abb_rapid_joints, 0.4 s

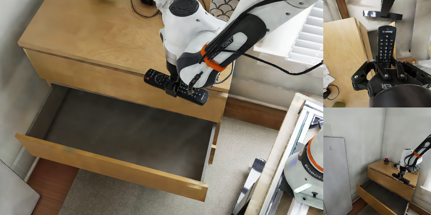R joints -20 7 15 -145 -6 154 -4, 460 -34 75, 1 -1 -100, -6 100 -1, 51. Camera 207 504 963, 25 -44 -86, -87 -50 0
MoveAbsJ [-20.2,7.3,15.2,-145.4,-6.5,153.7,-3.6], vmax, fine, tool0;
g_MoveTo 50.7;

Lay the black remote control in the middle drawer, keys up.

MoveAbsJ [-15.8,14.8,15.9,-142.7,-12.5,157.8,-1.6], vmax, fine, tool0;
g_MoveTo 10.6;
